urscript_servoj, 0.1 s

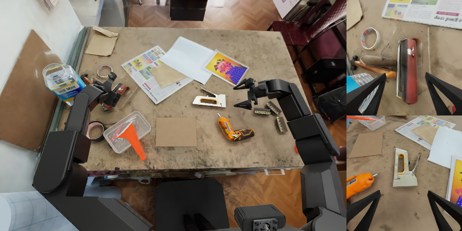R joints -62 35 48 -54 -71 68 55, 668 -182 79, 15 75 -64, 98 -20 -1, 99. L joints 81 -53 -86 55 68 -27 -47, 722 445 73, 52 -7 -85, -51 -83 -24, 80. Torso joints 20. Base. Camera 292 190 765, 39 -6 -92, -7 -100 4
servoj([-1.0797, 0.6031, 0.8395, -0.9392, -1.2426, 1.1915, 0.9556]) # right
rq_move(4) # right
servoj([1.4107, -0.9311, -1.4979, 0.9582, 1.1905, -0.4794, -0.8168]) # left
rq_move(51) # left
set_torso([0.020])
set_base([0.000, 0.000, 0.0000])

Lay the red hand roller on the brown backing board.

servoj([-1.0880, 0.6098, 0.8458, -0.9423, -1.2602, 1.1909, 0.9654]) # right
rq_move(0) # right
rq_move(49) # left
set_base([0.000, 0.000, 0.0001])
